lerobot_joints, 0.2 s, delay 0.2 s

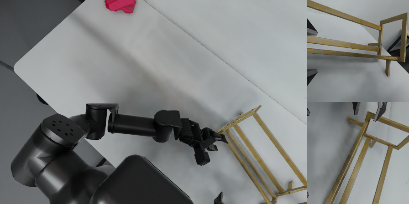R joints 55 -8 -24 -134 -9 24 30, 246 -330 144, 77 22 -60, 27 -96 -1, 107. L joints -17 15 -58 -91 -38 7 -28, 381 -165 128, 35 -79 -50, -72 12 -69, 55. Camera 174 48 1052, 17 15 -98, 66 -75 0
{"right_j1.pos": 55.2, "right_j2.pos": -8.3, "right_j3.pos": -24.3, "right_j4.pos": -134.0, "right_j5.pos": -8.7, "right_j6.pos": 24.2, "right_j7.pos": 29.8, "right_grip.pos": 100, "left_j1.pos": -16.9, "left_j2.pos": 14.6, "left_j3.pos": -57.8, "left_j4.pos": -91.1, "left_j5.pos": -37.6, "left_j6.pos": 7.5, "left_j7.pos": -28.1, "left_grip.pos": 52}

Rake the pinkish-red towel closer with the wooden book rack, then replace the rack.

{"right_j1.pos": 55.2, "right_j2.pos": -8.3, "right_j3.pos": -24.3, "right_j4.pos": -134.0, "right_j5.pos": -8.7, "right_j6.pos": 24.2, "right_j7.pos": 29.8, "right_grip.pos": 100, "left_j1.pos": -21.0, "left_j2.pos": 13.8, "left_j3.pos": -59.5, "left_j4.pos": -85.5, "left_j5.pos": -37.2, "left_j6.pos": 3.0, "left_j7.pos": -27.6, "left_grip.pos": 52}
